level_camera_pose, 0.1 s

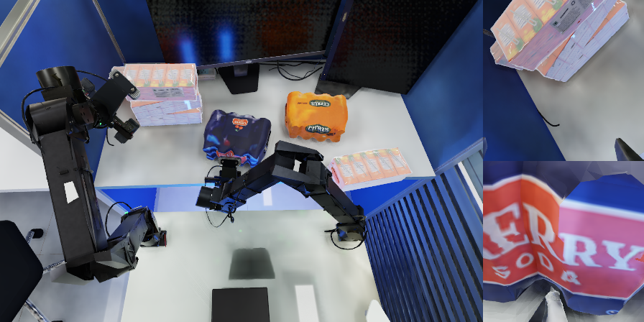R -25 820 416, 9 37 93, 100 -2 -9, 0. L -315 521 425, -1 72 70, 72 49 -49, 87. Camera 828, 1 88 47, 100 -1 0
R494705354509537593600498491000 L421630356499572570572549451087

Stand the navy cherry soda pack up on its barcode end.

R494703357508534594600500492000 L421630356499572570572549451088
